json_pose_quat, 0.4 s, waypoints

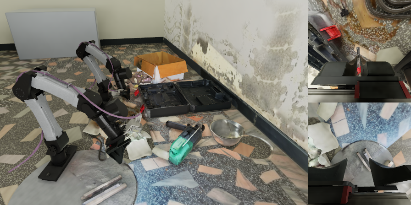R 306 -338 132, 53 0 -85, 22 -97 14, 75. L 184 266 66, 31 -13 -94, -95 4 -32, 8. Camera 523 -958 729, -12 87 -48, 99 13 0
{"right": {"position": [0.306, -0.338, 0.132], "rotation": [0.037, 0.953, 0.126, 0.272], "gripper": 0.075}, "left": {"position": [0.184, 0.266, 0.066], "rotation": [0.067, -0.676, 0.717, -0.157], "gripper": 0.008}}

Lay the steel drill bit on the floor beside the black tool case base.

{"right": {"position": [0.354, -0.299, 0.144], "rotation": [0.027, 0.934, -0.001, 0.356], "gripper": 0.076}, "left": {"position": [0.175, 0.261, 0.034], "rotation": [0.031, -0.674, 0.735, -0.074], "gripper": 0.000}}
